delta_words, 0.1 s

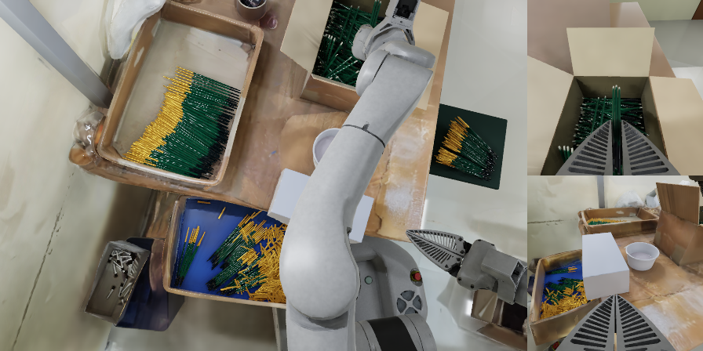R 385 818 -7, -70 57 43, 53 0 85, 0. L 291 754 443, 16 75 64, 96 2 -26, 11. Camera 932, 6 99 15, 100 -6 0

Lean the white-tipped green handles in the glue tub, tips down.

R right 0 tipaway 0 L right 2 up 1 tipaway 0 close 4
